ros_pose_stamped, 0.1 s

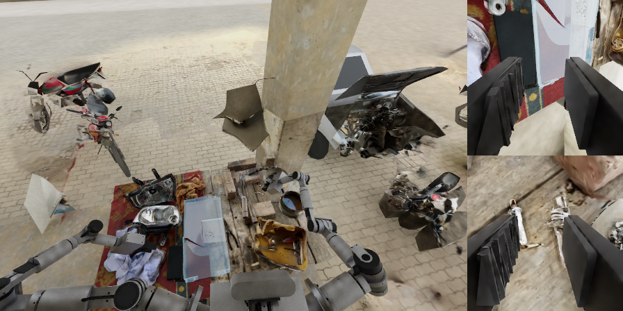R 655 -197 67, 34 44 -83, 84 -55 5, 33. L 255 468 187, 7 -64 -77, 6 -76 64, 30. Camera -122 73 1206, 70 -4 -72, -7 -100 -1
right_pose: {position: {x: 0.6550, y: -0.1969, z: 0.0671}, orientation: {x: -0.837, y: -0.463, z: -0.268, w: 0.116}}
right_gripper: {position: 0.0326}
left_pose: {position: {x: 0.2551, y: 0.4678, z: 0.1871}, orientation: {x: 0.939, y: 0.039, z: 0.022, w: 0.341}}
left_gripper: {position: 0.0297}

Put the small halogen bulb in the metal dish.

right_pose: {position: {x: 0.6394, y: -0.1735, z: 0.0665}, orientation: {x: -0.806, y: -0.506, z: -0.274, w: 0.142}}
right_gripper: {position: 0.0324}
left_pose: {position: {x: 0.2551, y: 0.4679, z: 0.1870}, orientation: {x: 0.939, y: 0.039, z: 0.022, w: 0.341}}
left_gripper: {position: 0.0289}
